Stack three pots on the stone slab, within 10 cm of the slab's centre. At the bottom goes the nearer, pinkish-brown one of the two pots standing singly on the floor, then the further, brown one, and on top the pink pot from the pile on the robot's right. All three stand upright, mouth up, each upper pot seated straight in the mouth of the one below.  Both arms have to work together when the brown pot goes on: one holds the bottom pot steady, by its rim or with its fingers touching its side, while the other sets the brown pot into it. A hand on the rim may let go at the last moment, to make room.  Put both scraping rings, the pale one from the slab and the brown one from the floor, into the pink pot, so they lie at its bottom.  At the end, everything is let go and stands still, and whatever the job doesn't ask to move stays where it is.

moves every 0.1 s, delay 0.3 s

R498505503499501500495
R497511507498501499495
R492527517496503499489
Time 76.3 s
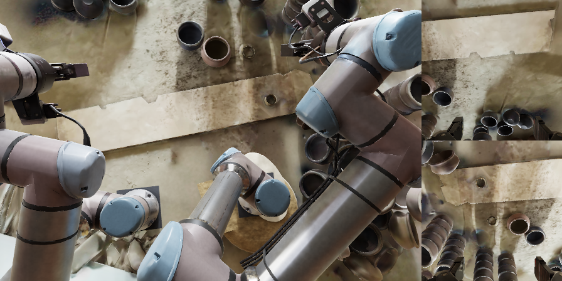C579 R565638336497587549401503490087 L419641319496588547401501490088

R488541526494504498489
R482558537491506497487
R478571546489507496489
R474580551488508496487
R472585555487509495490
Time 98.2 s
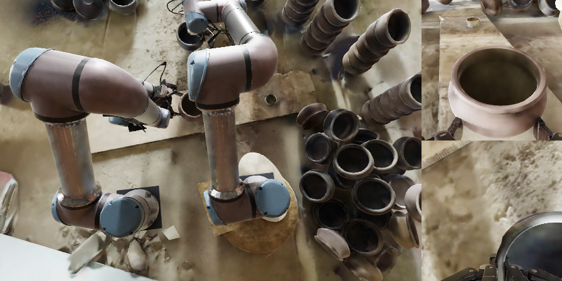C579 R506761419520598496404521518008 L483767337573567492490500401088

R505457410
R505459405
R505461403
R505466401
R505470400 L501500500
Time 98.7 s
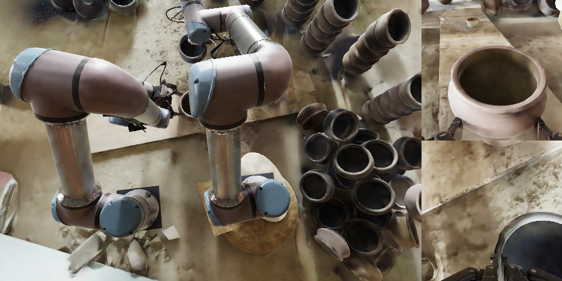C579 R507748398520598496404521518005 L483767337573567492490500401088

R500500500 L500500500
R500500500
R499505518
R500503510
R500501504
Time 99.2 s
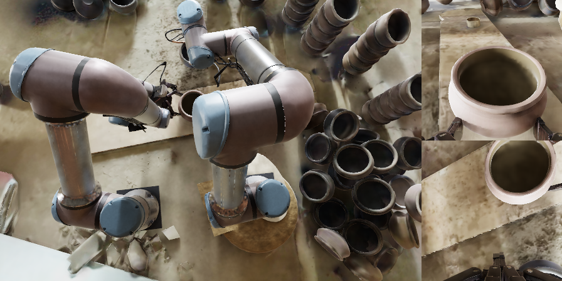C579 R508740374520598496404521518001 L483767338573567493490500401088

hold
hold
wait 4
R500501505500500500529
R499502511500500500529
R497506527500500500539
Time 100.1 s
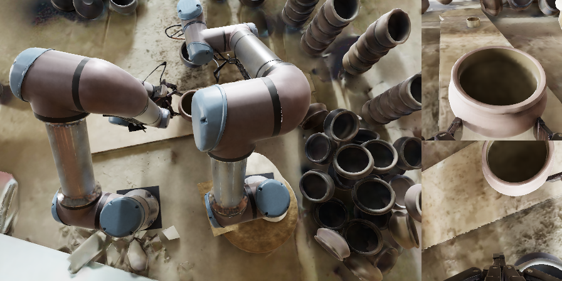C579 R508741378520598496404521518001 L483767338573567493490500401088

R495510542500500500539
R493513554500500500527
R492516562500500500512
R493515555
R494513545
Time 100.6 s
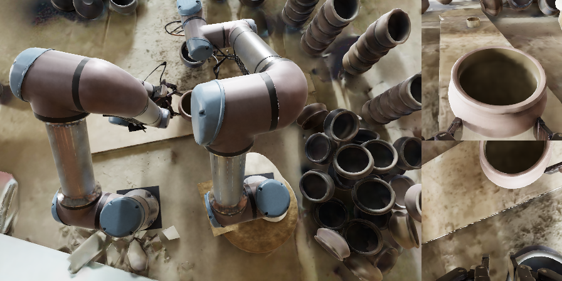C579 R508742383520598496404521518031 L483767338573567492490500401088

R496509530
R498506518
R499504509
R500502504
hold
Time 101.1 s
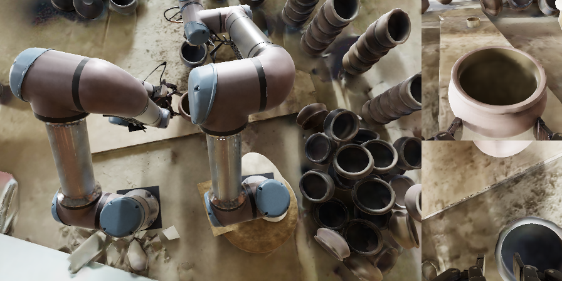C579 R506746398520598496404521519039 L483767338573567492490500401088

hold
hold
hold
hold
hold
